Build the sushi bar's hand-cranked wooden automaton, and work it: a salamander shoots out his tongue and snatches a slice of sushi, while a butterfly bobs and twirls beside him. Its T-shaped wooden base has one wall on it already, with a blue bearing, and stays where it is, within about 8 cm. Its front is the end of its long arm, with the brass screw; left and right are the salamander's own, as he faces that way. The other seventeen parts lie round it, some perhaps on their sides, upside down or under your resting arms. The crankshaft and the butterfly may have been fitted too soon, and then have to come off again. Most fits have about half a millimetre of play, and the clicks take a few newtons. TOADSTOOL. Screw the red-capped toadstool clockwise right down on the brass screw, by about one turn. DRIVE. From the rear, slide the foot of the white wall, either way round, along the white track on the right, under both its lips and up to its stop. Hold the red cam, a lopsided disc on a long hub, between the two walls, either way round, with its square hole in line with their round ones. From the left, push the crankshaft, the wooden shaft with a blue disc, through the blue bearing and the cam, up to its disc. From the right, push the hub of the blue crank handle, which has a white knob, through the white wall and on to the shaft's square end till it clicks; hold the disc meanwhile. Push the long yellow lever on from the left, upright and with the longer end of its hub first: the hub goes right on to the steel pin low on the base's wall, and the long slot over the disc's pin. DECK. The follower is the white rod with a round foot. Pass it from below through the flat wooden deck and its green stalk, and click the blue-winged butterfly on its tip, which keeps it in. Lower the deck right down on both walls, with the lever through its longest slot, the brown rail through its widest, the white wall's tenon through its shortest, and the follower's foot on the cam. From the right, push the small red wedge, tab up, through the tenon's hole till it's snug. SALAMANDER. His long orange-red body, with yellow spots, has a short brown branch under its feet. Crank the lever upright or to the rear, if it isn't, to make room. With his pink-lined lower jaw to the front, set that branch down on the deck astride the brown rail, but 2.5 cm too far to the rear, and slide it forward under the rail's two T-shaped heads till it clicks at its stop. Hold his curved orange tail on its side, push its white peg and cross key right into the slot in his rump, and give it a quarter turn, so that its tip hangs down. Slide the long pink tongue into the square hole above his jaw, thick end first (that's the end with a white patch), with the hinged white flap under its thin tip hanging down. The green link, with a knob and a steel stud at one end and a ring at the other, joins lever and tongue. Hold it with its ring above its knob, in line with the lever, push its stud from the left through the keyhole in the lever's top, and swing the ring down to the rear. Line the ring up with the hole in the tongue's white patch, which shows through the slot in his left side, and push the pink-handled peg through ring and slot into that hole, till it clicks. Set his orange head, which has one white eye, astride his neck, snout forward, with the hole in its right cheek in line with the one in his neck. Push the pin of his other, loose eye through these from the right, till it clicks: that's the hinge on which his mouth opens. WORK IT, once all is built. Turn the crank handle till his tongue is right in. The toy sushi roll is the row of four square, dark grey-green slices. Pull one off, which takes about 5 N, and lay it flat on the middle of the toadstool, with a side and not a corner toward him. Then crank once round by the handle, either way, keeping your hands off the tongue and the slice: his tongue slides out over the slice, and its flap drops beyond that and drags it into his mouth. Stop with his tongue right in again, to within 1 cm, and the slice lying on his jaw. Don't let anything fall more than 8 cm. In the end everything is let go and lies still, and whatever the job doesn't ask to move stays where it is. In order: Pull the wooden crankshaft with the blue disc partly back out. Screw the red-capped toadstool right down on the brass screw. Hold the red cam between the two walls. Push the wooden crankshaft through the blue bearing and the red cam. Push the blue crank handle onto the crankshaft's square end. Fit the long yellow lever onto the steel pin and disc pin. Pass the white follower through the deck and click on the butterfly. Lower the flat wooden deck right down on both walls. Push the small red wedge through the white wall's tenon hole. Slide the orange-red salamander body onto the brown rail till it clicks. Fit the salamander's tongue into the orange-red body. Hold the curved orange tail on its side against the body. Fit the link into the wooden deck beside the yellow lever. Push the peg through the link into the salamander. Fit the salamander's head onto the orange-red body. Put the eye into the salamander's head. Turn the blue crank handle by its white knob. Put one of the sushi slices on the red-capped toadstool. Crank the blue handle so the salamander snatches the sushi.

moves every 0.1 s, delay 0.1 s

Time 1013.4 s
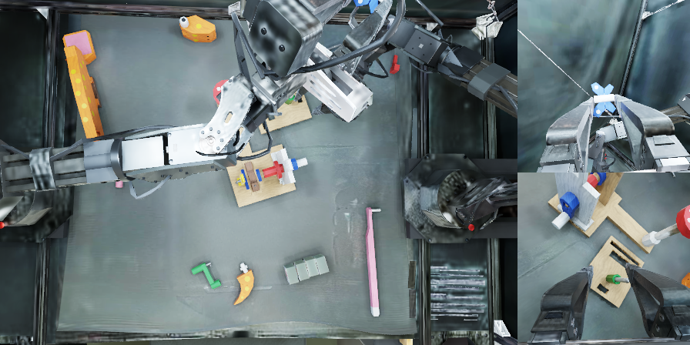C585 R536682293445573460422472556040 L539592303570496571569480430024

R503506504491510502500 L506544512493496510490
R504507504490511502500 L505548512493496511490
R504508505489513502500 L505552511492496511490
R504508504491510501500 L504541510494496509490
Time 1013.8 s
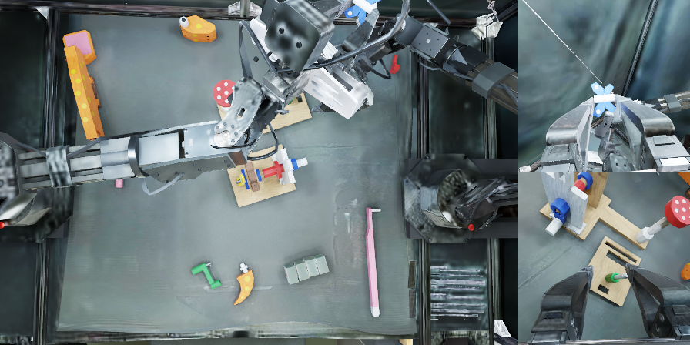C585 R536681295437568461430473566040 L539605305567508573573481435024

R504509505490510501500 L503543509494497510490
R504510506489512502500 L502546508493497511490
R505510508488513502500 L501551509491496512490
R505510506490511501500 L501542507493497509490
